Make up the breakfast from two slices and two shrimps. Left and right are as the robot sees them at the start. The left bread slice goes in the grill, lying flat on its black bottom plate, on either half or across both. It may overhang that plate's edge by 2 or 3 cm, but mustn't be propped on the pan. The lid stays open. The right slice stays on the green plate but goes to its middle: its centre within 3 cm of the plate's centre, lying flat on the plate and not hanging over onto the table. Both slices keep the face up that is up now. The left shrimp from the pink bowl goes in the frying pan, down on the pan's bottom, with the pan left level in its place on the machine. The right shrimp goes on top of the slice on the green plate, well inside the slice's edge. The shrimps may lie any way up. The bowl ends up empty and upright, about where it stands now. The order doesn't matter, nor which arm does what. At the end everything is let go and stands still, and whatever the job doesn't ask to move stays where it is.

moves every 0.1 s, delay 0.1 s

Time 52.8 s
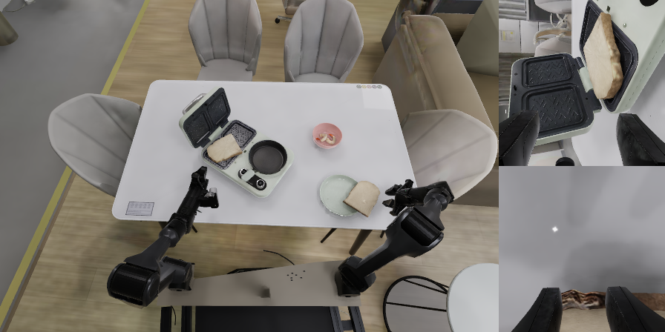C562 R628747343474593527445508417031 L456717357523532592494595468054

R475496493496495512500 L499516503495500502500
R476494493496495511500 L500517503495500502500
R477491493497496510500 L500517502495501502500
R479488493498496510500 L500516502495501502500
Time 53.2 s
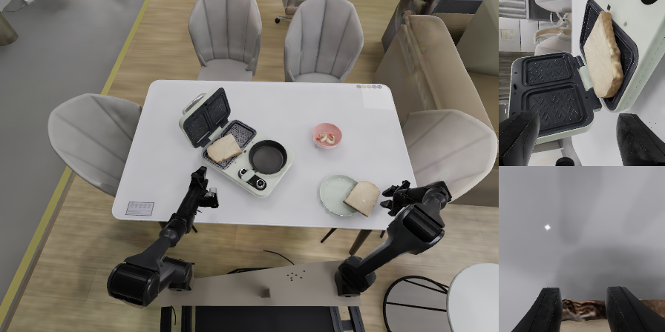C562 R627750343470592524446504416031 L455717357523532592494595468054

R480487493498496509500 L500516502495501502500
R480487493498496509500 L500516502495500502500
R480486493498496509500 L500517502495500502500
R480486493498496509500 L500517503495500502500
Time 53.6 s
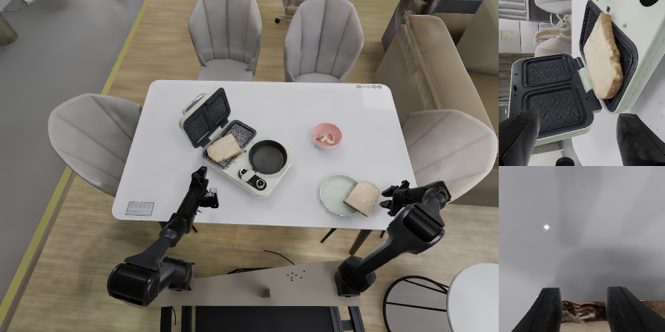C562 R626750343470592524446504416031 L456717357523532592494595468054

R482487493498496508500 L500516503495500502500
R486490494498497507500 L500516502495501502500
R490493494498497505500 L500516502495501502500
R493497495498498504500 L500517502495501502500
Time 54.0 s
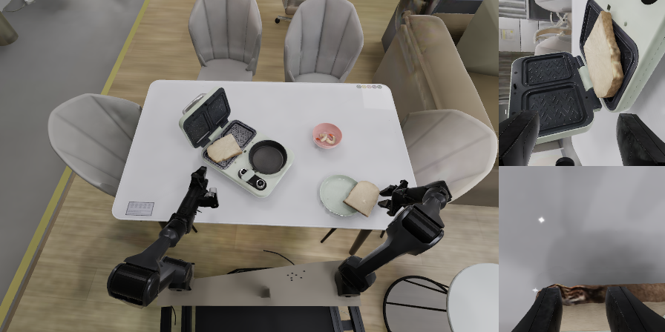C562 R623747342465591524447502415031 L455717357523532592494595468054

R495498496498498504500 L500517502495500502500
R495499497498498503500 L500516503495500502500
R496499497498498503500 L500516503495500502500
R496498497498499503500 L500516503495500502500
